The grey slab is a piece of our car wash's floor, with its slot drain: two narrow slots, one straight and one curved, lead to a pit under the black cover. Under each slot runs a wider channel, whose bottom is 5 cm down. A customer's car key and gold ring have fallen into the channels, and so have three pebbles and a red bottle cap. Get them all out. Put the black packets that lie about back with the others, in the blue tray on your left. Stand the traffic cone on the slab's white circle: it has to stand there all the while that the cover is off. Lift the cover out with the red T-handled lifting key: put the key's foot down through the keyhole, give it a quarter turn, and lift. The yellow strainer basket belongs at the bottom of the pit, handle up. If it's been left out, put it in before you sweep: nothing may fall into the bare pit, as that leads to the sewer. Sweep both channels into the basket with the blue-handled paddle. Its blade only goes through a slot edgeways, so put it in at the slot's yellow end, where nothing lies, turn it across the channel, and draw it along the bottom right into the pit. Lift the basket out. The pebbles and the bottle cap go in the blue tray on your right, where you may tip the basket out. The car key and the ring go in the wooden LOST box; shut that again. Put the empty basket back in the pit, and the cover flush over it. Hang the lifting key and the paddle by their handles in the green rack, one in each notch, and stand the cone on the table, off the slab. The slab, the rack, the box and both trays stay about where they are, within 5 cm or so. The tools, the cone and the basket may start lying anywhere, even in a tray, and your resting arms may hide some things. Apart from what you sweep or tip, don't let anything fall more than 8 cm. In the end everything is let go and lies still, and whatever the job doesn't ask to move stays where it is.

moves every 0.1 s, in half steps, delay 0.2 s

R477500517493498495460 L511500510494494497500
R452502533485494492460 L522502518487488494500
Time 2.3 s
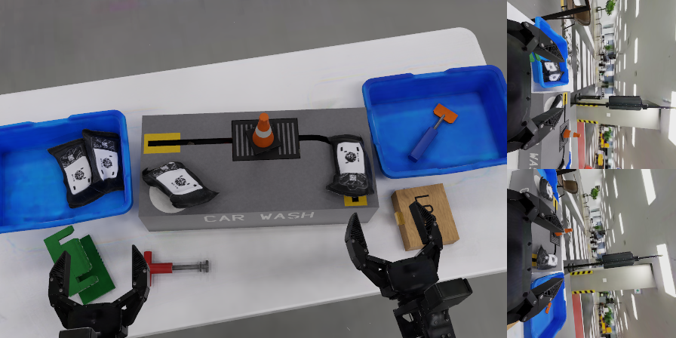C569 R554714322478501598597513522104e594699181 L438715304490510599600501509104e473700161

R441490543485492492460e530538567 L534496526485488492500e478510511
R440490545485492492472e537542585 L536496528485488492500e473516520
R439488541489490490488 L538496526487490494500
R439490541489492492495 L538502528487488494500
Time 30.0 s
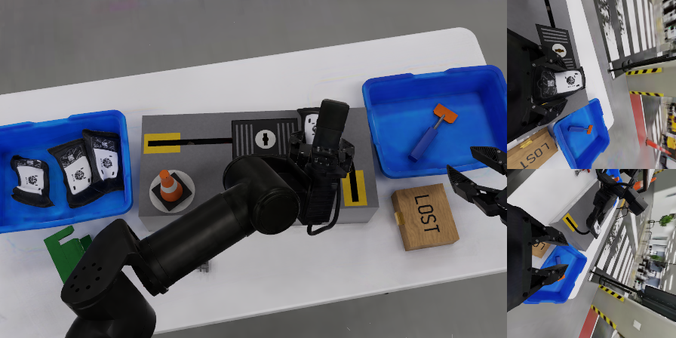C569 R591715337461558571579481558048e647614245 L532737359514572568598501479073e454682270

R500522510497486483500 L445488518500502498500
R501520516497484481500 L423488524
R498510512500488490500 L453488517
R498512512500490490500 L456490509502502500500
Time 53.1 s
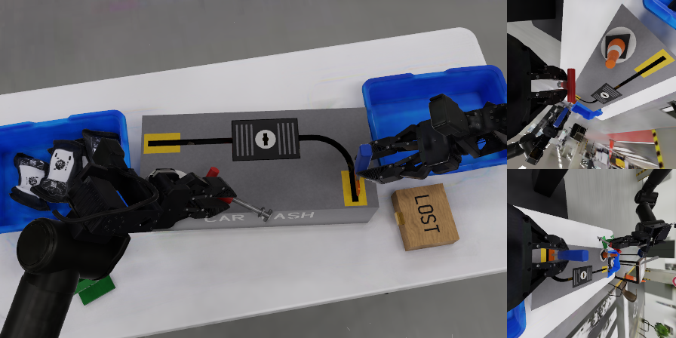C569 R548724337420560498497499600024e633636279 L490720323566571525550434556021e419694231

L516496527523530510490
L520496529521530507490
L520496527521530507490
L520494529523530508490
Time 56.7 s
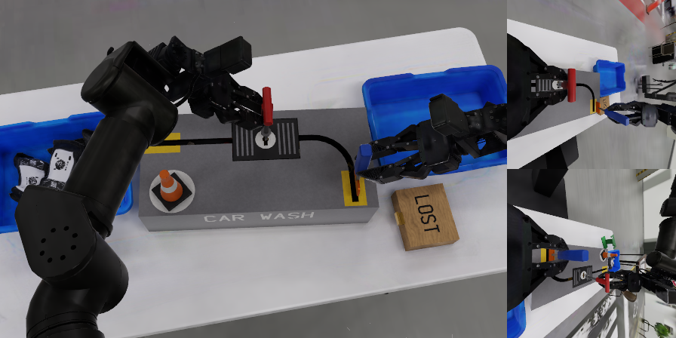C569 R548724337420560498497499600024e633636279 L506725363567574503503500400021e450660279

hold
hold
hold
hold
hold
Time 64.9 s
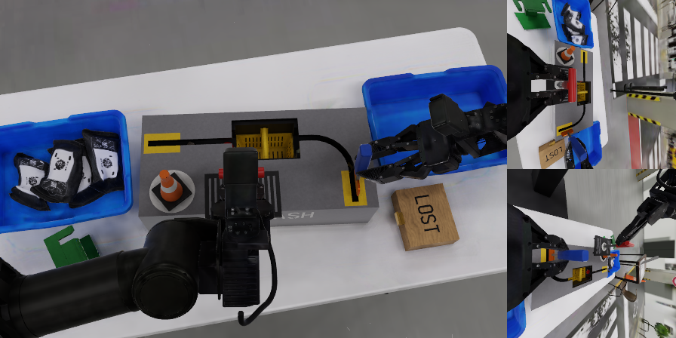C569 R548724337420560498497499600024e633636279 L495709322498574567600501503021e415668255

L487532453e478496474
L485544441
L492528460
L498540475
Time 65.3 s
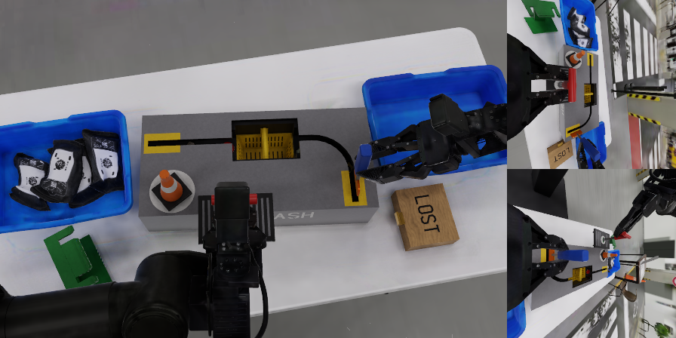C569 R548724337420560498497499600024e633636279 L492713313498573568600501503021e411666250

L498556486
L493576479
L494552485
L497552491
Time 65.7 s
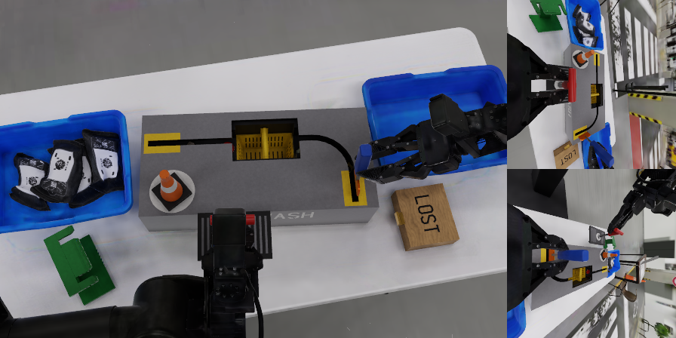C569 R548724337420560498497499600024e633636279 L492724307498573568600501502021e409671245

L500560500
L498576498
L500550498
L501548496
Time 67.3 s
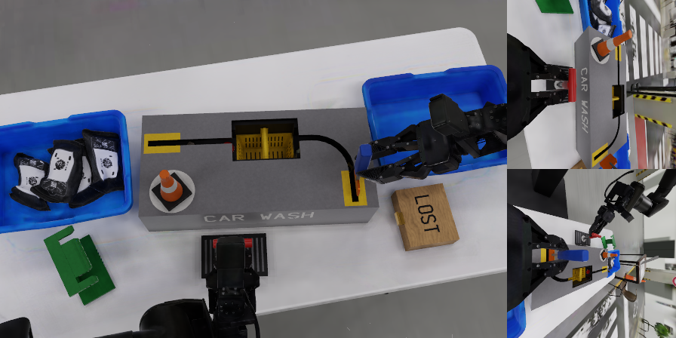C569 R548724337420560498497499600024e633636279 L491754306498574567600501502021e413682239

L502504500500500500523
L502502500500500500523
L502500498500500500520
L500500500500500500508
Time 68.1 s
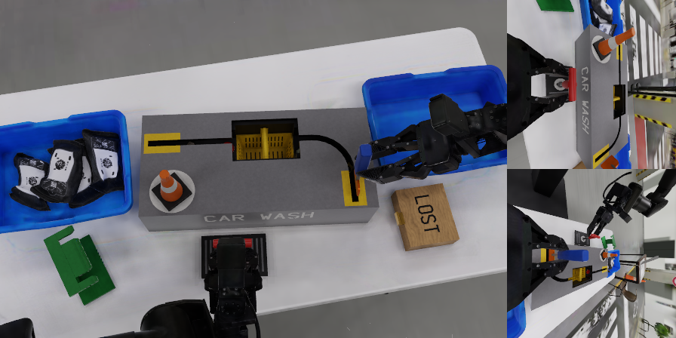C569 R548724337420560498497499600024e633637279 L491756306498574568600501502042e414683239

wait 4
R502506500499500504490
R504510499499500508490
R509518497498502510490
R508516499498502510490
R508516499499502506490
R504516501
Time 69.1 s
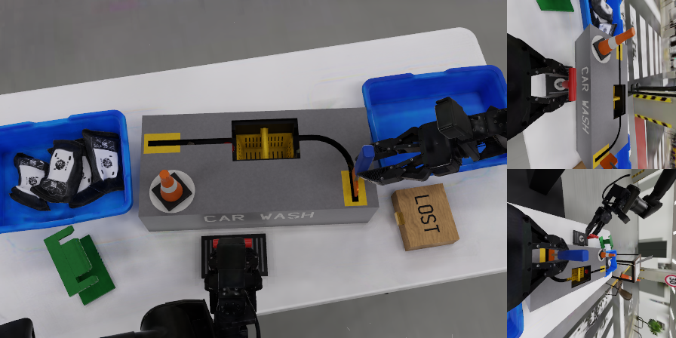C569 R549725337417555498497499600024e632639279 L491756306498574568600501502042e414683239

R502514500
R500514500
R500516500
R500514500
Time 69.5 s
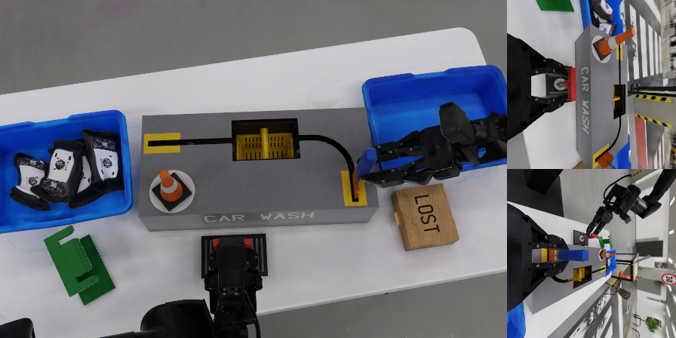C569 R550728337416554499498499600024e632642279 L491756306498574568600501502042e414683239

R500514500
R500514502
R500514500
R500514500
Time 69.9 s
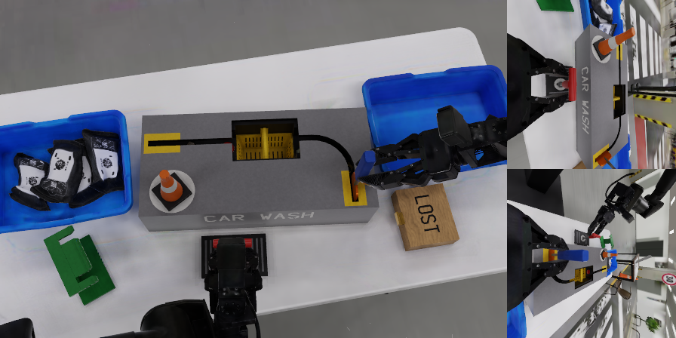C569 R550730337416554499498499600024e631643280 L491756306498574568600501502042e414683239

R500516502
R500514502
R500514500
R500514500
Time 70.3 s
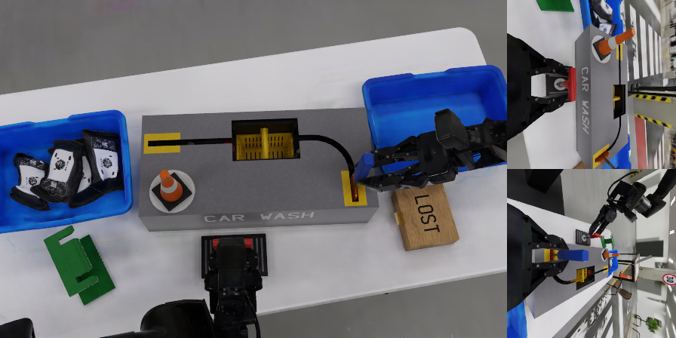C569 R550733337416554498498499600024e630645281 L491756306498574568600501502042e414683239

R500514500
R500514502
R500516502
R500514500
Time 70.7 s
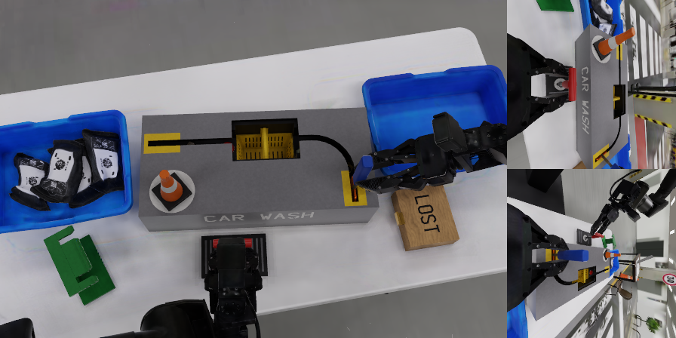C569 R550736337416554498498499600024e629647282 L491756306498574568600501502042e414683239

R500514500
R500514502
R500514500
R500510500
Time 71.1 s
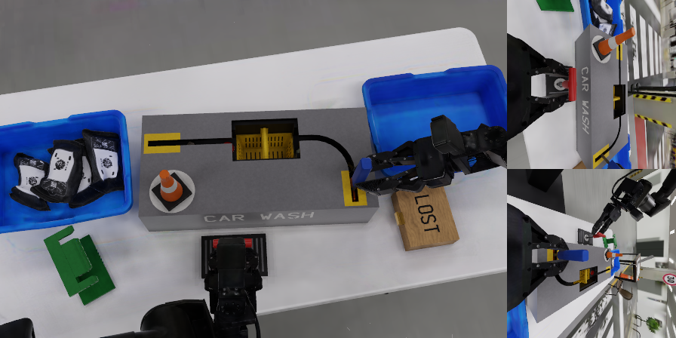C569 R550738337416554498498499600024e628648283 L491756306498574568600501502042e414683239

R500508500
R498508502
R500510502
R500508502
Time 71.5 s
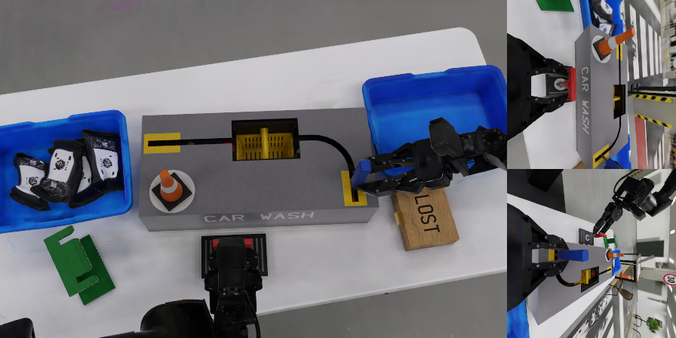C569 R550740337416554498498499600024e627650283 L491756306498574568600501502042e414683239

R502510500
R502512498
R500500500
R500500500500500500490
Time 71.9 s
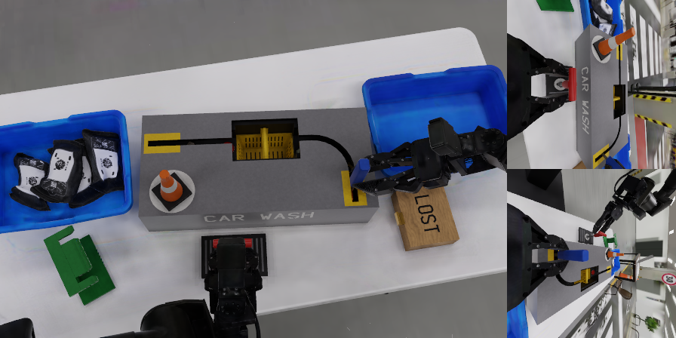C569 R549740338415553499498499600024e627651283 L491756306498574568600501502042e414683239

hold
hold
hold
hold
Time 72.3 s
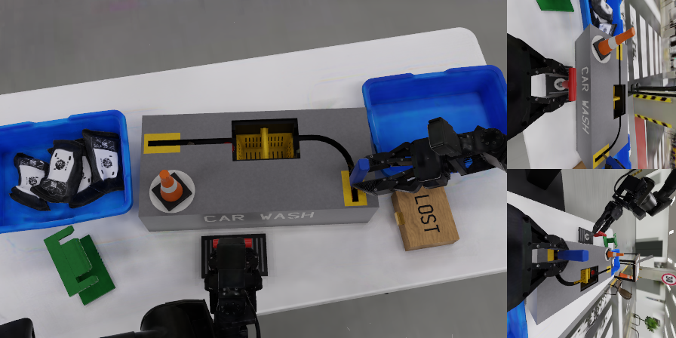C569 R549740338415553499498499600024e627651283 L491756306498574568600501502042e414683239

R502502498500508500490 L501480480
R502502498500516500490 L502460462
R503500492498526500490 L505454458
R503500492496532499490 L502458462
R502500490496536499490 L501476478
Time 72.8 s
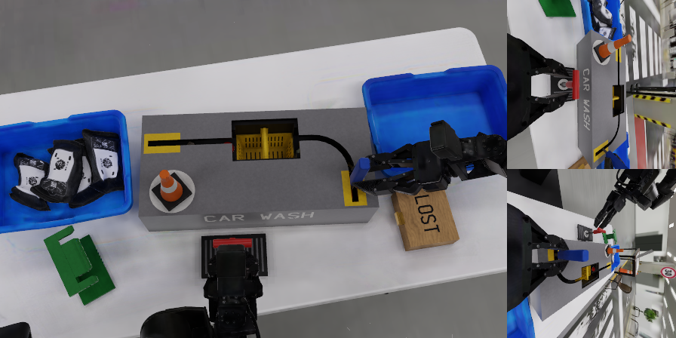C569 R549740338415553507507498600024e629649281 L491751302498574568600501503042e412682238

R498500490498536500490 L501492492
R496500489500536502490
R495500491500536502490
R498500490498536502490
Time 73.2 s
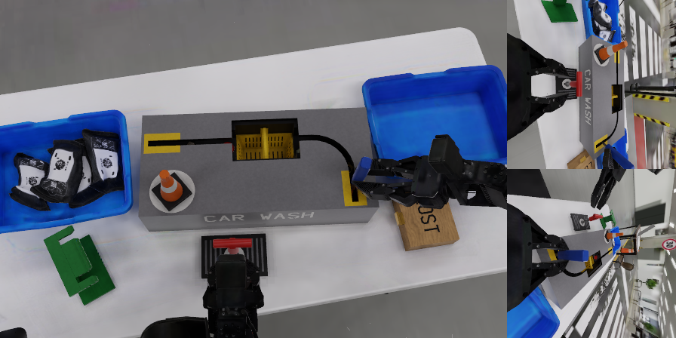C569 R550740339422553533538498593024e637646273 L491747298498574568600501502042e411681236

R498500490498536502490
R495500491498536500490 Le502508490
R495500493498536500490 Le502508490
R495502491498536502490
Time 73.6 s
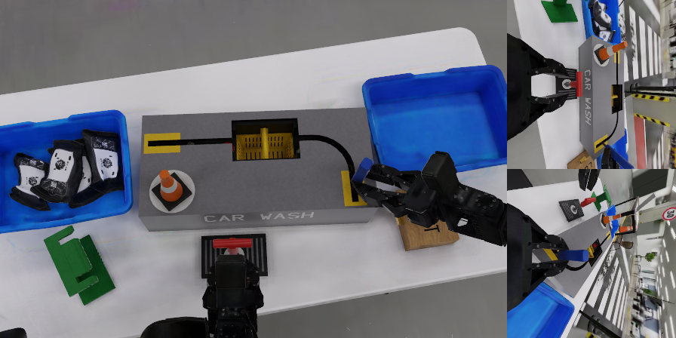C569 R551740339434553553562498578024e640647269 L491747298498574568600501502042e411681236

R495502491498538502490
R495502491498538502490
R495502491498536502490
R495504493498536502490
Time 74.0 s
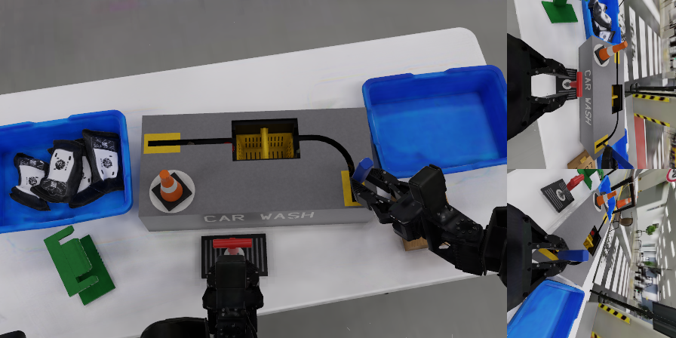C569 R551740339449553568580499560024e639648270 L491747298498574568600501502042e411682235

R495504493500536502490
R495504493500536500490
R495504493498538502490
R495504493498538502490
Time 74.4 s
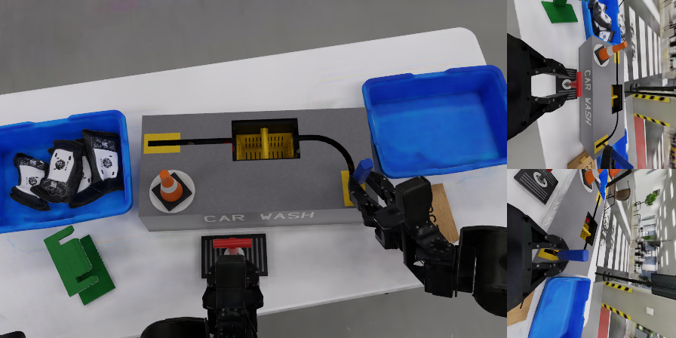C569 R551740339470552580593499536024e634653276 L491747298498574568600501502042e411682235

R495504493498536502490
R495504503498528502490
R494502515500522500490
R495498530502512500490
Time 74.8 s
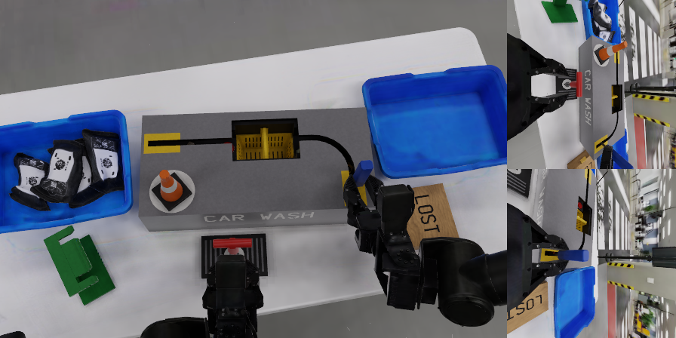C569 R551741338494553584600500507024e625660282 L491747298498574568600501502042e411682235

R494500540
R499500544500490500490
R499498542500480498490
R499498534500470498490
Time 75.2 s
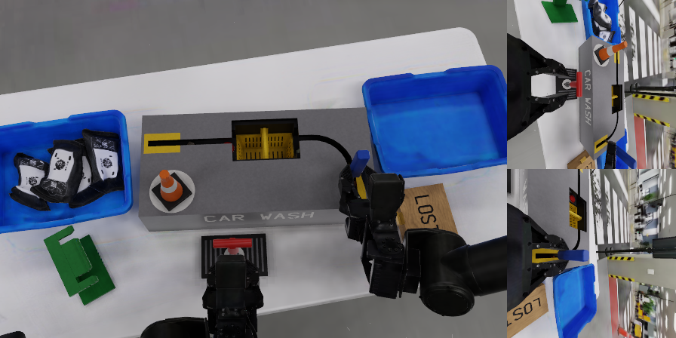C569 R550741344497553585600500503024e622661284 L491747298498574568600501502042e411682235

R498500528500464498490
R496498526500462498490 Le502508490
R494498525500462498490 Le502508490
R492498525500462500490
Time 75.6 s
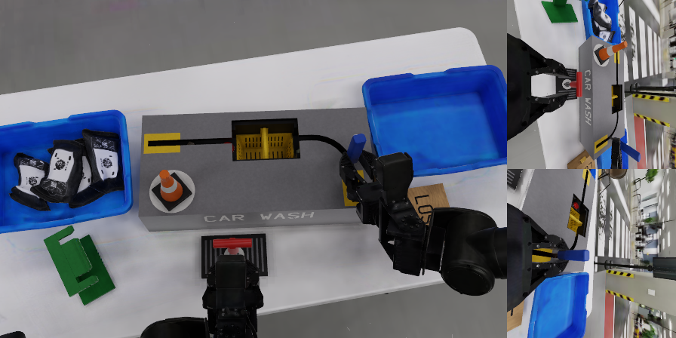C569 R549741351478553582597500526024e627655282 L491746298498574568600501502042e411682235

R492498525502462500490
R488500524502462498490
R488500522500462498490
R486500522500462498490
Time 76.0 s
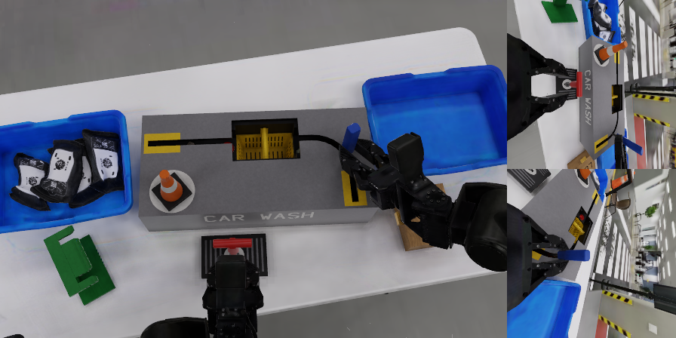C569 R547741356456553573585500552024e631650280 L491747298498574568600501502042e411683234

R484500522500462498490
R483500520502462498490
R483500520502462498490
R481500517500462498490
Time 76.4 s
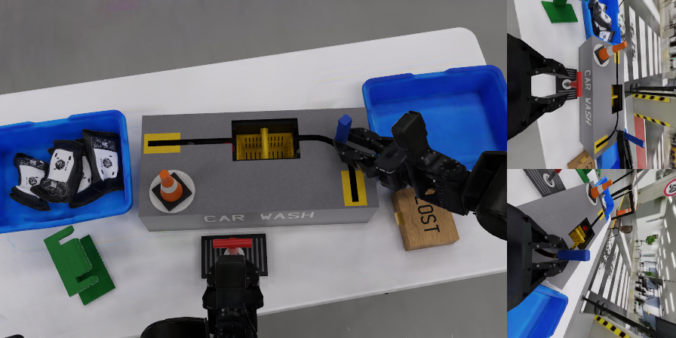C569 R543741360437553557567500574024e629648282 L491747298498574568600501502042e411683234

R479500517500462498490
R477500515502462500490
R475500514502462500490
R476502512500462498490
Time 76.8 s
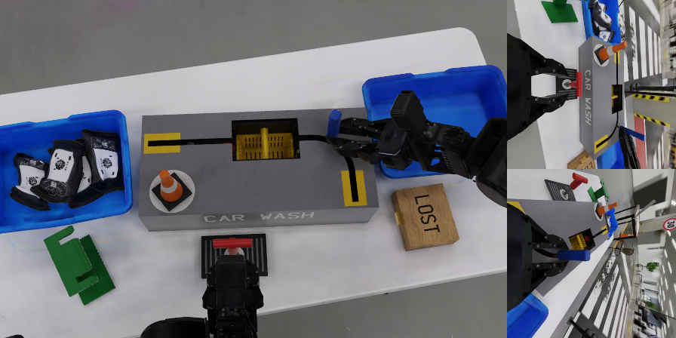C569 R539740362424553537543500590024e622650287 L491747298498574568600501502042e411683234

R474502510502462500490
R474500508502462500490
R477504506500464498490
R461504506502474500490
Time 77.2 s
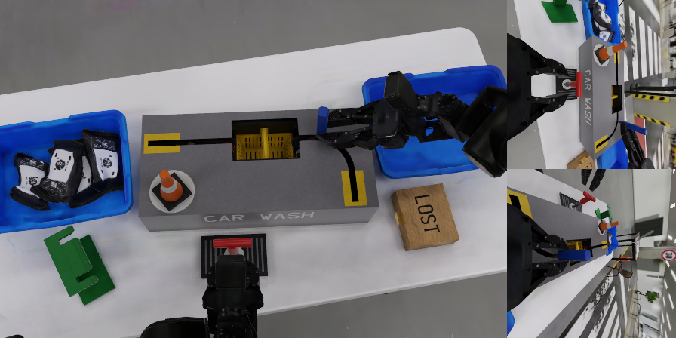C569 R534740363416553513515500599024e611656292 L491747298498574568600501502042e411683234

R451502504502486502490 Le502508490
R456502499500494500490 Le502508490
R459500502
R460490500
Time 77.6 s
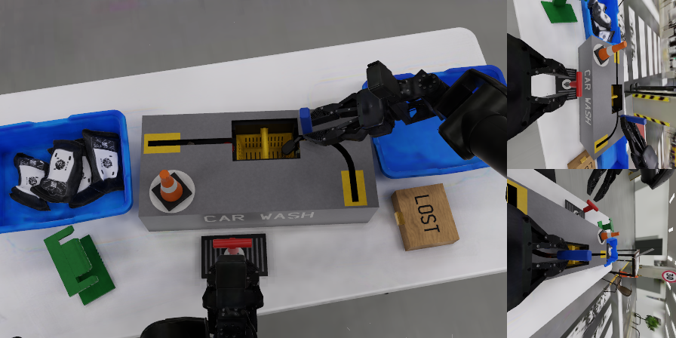C569 R526741364415553499498500600024e598664295 L491747298498574568600501502042e411683233

R460480496
R478456499
R494444501
R502444502
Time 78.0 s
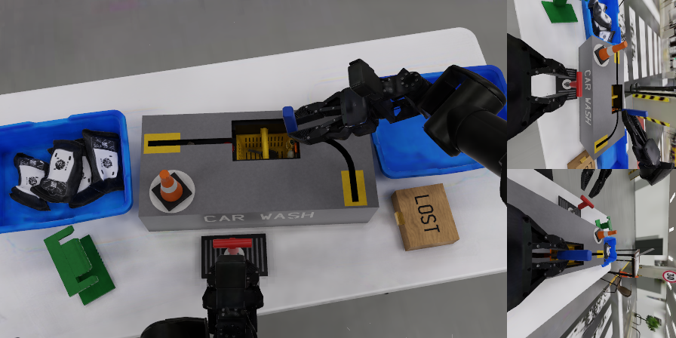C569 R519738363415553499499500600024e596661296 L491747298498574568600501502042e411684233

R498456500
R498476500
R500480502
R500480500
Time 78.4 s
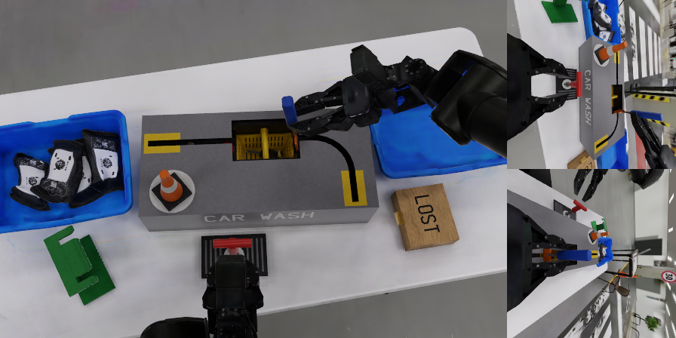C569 R518729364415553499498500600024e600653297 L491747298498574568600501502042e411684233

R500478502
R500482500
R500484500
R500484500
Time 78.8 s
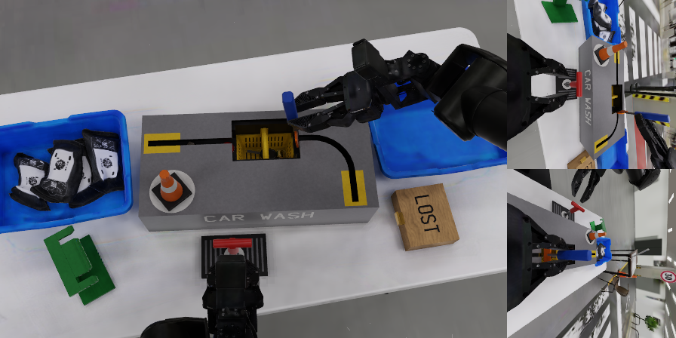C569 R518725364415553499498500600024e602650297 L491747298498574568600501502042e411684233

R500484500
R502486500
R502492502 Le501506492
Le501506492
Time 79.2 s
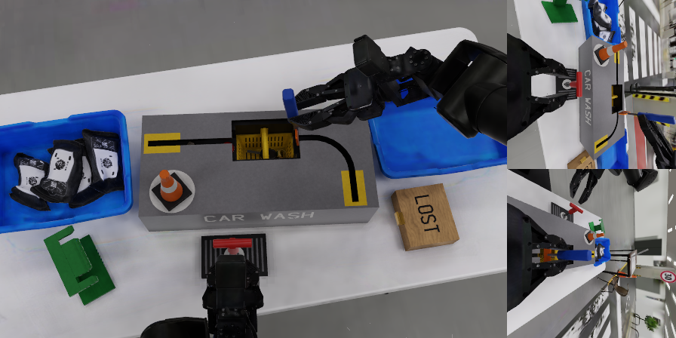C569 R518722363415553499498500600024e603648297 L491747298498574568600501502042e411684233

hold
hold
hold
R479490489500490500490 L499478504500510502500
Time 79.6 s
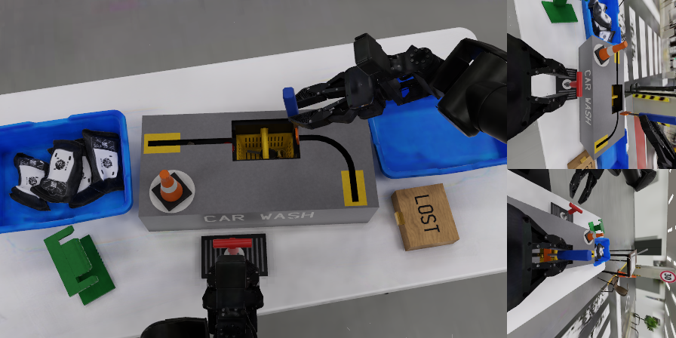C569 R518722364415553499498500600024e603648297 L491747298498574568600501502042e411684232

R461480478500482500490 L501454508498520502500
R444470471502478500490 L500436516500524502500
R440466470502476500490 L498432516500526502500
R445468473502478502490 L498440514500522500500
R445470473502478502490 L497438518502522502500
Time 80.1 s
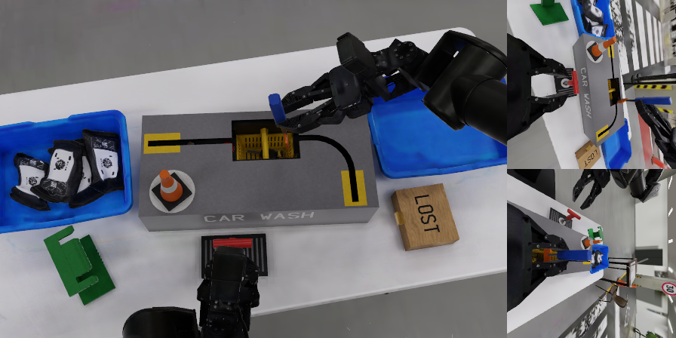C569 R511719358417554488486500599024e598647299 L492738298507576565599502487042e406676233

R446472471500476500490 L498436514500526502500
R449474474500478500490 L498438516502522502500
R460480482500484502490 L495436517502522502500
R466484485500486502490 L500430514500530502500
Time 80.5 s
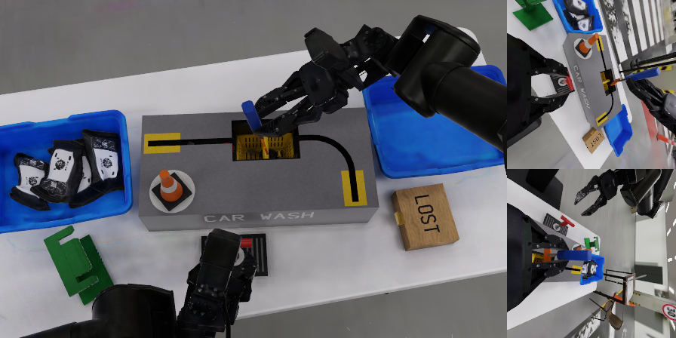C569 R498712351421554472467500594024e588647301 L491725300518577562595503468042e401664234

R474488488500490500490 L495440519502520502500
R487494494 L493440521502518502500e495474503
L498434514498528502500e497470506
L495442519502520500500
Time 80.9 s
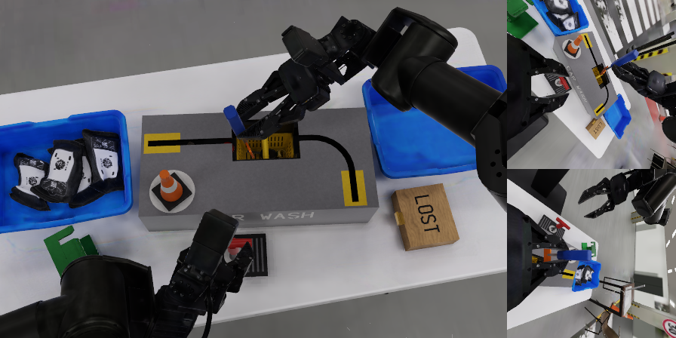C569 R494710349423554467460500592024e582648301 L492715301528578556588502453042e399656234

L493442521502518502500
L496436514498526502500
L497440522502520500500
L496442524502520502500
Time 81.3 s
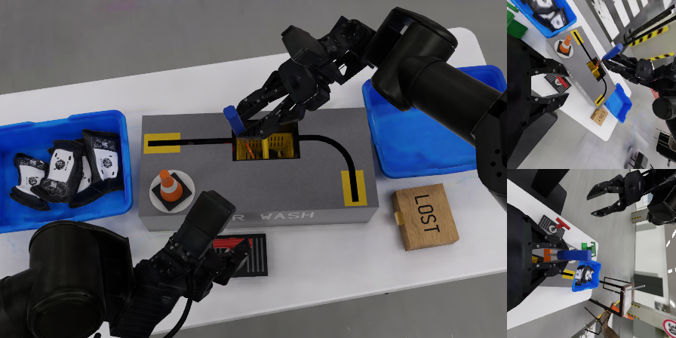C569 R494710349423554466460500592024e582648301 L492704302537579548578502438042e399650236

L499436522498526502500
L496442528502518500500
L495446532502518502500
L499442534498526502500
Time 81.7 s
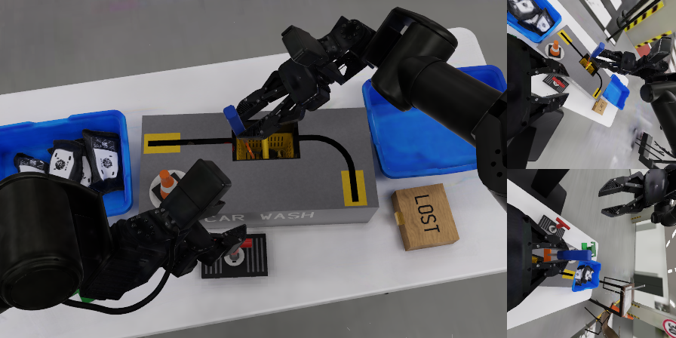C569 R494710349423554467460500592024e582648301 L492693306544580540566501425042e400645241

L497440542500520500500
L494452550502516500500
L495460558500516502500
L496460566500516500500e520462527
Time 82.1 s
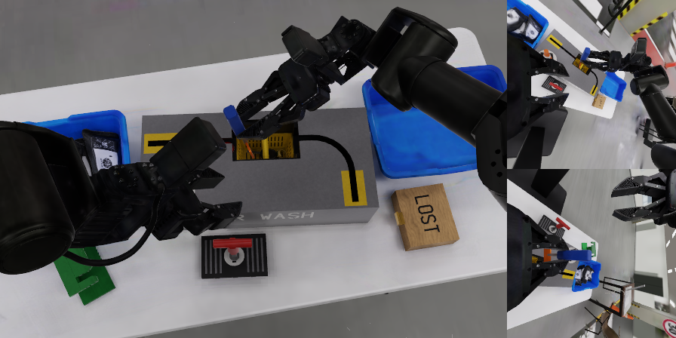C569 R494710349423554467460500592024e582648301 L491682313549581531552501415042e405640249

L495474568500510500500e517458519
Re506510499 L485494572499504504500
Re506510499 L491498571500504502500
R496496499 L495500544
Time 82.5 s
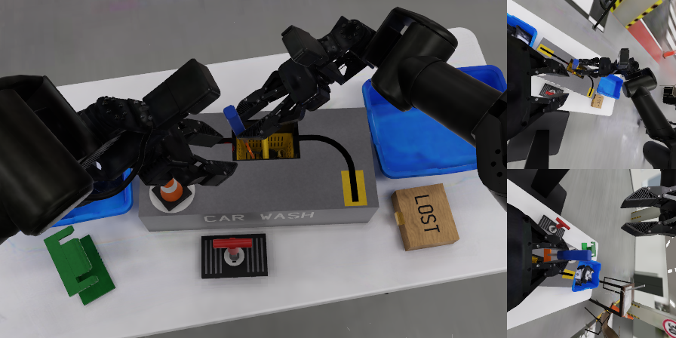C569 R494710349423554467460500592024e582648301 L490676325552581527545501411042e408636254

L495504542
L496506550498502500500
L494506552
L494506541
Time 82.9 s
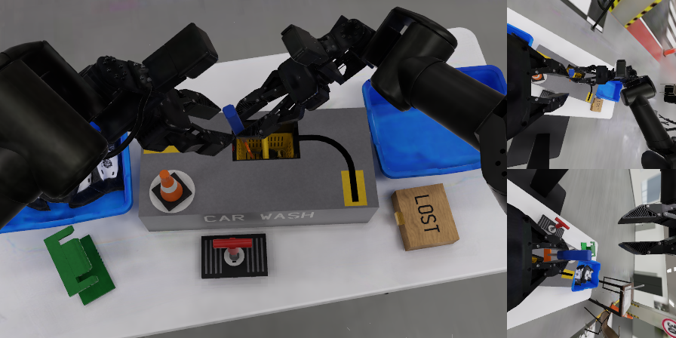C569 R494709349422554466460500592024e582649301 L489677337552582525542501409042e412634258

L497504532
L499510522
L500516514500502500500
L498518510
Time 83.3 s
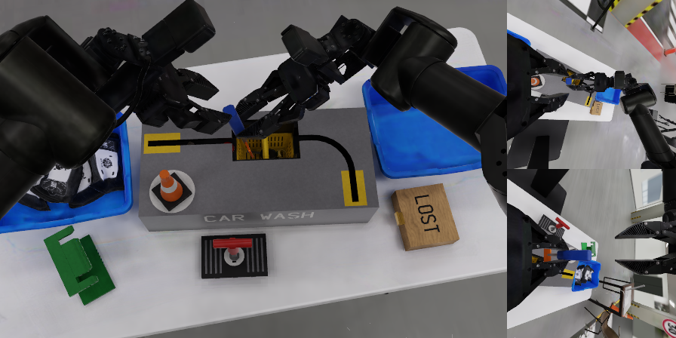C569 R494709349422554467460500592024e582649301 L488677343552582525542501409042e415633261

L499518508
L499516508
L501516508
L501516508
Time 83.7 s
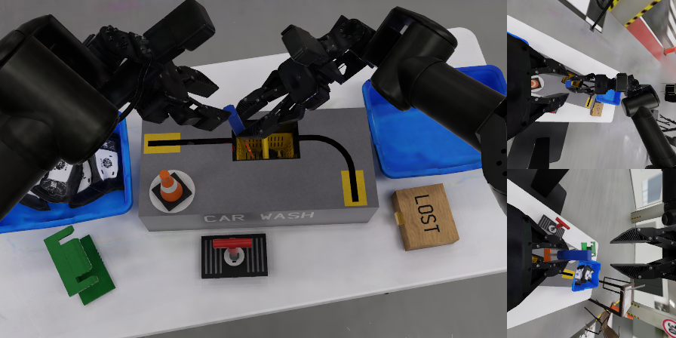C569 R494709349422554467460500592024e582649301 L488680346552582525541501409042e416634262

L501510504
L500506502
hold
hold
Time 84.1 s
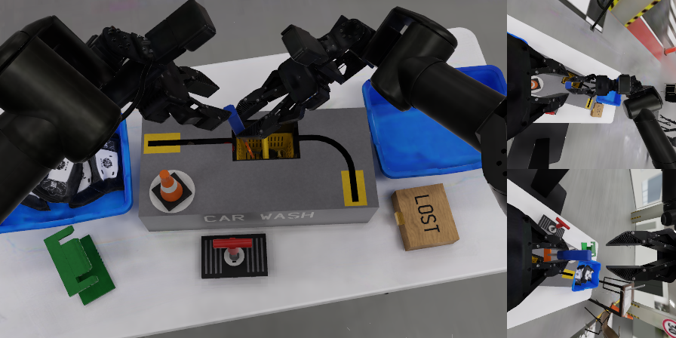C569 R494709349422554467460500592024e582649301 L488682347552582525541501409042e416635263

hold
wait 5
L508514503503500492500
L514528504506498485500
L518548503507498479500
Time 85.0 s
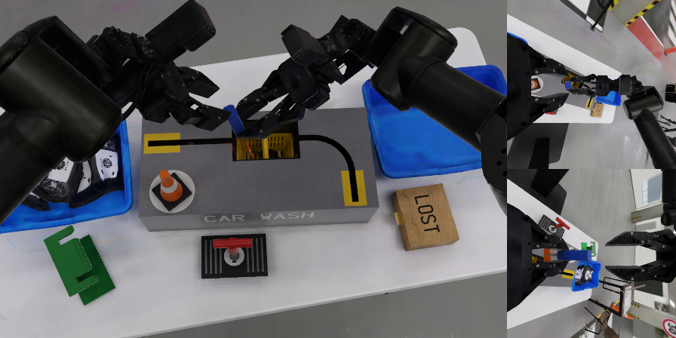C569 R494709349422554467460500592024e582649301 L488683347553581525542501409042e416636262

L524552504508498475500
L518548501502498484500
L512538500
L508514501502502500460
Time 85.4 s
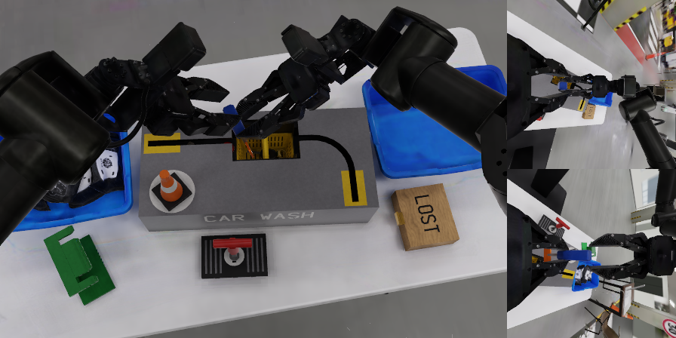C569 R494709349422554467460500592024e582649301 L492693349564571530544500410042e412646259

L502506500500500500460
L500502500500500500467
L500502500500500500476
L500500500500500500476
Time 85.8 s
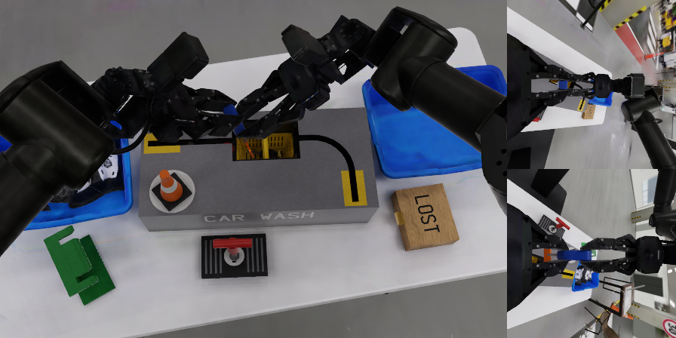C569 R494710349423554466460500592024e582649301 L493694349564571530543500410024e413648259

L500500500500500500476
R500500500500500502520
R500500500500500502520
R500500500500500500517
R500502498500500500507
hold
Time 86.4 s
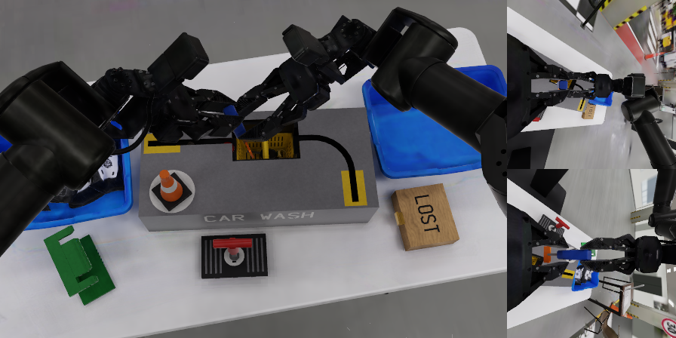C569 R494709349422553467461500592038e583649301 L493694349564571530543500410024e413648259

hold
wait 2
R513490506
R526482512
R530478517
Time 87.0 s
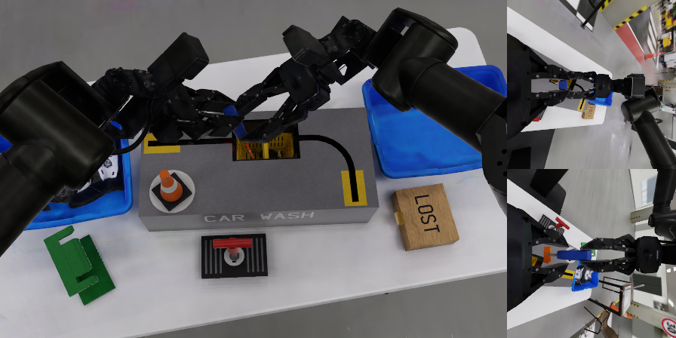C569 R495709349422553466460500592042e583649301 L493694349564571530543500410024e413648259

R520482513
R515484508
R513486508
R513486508
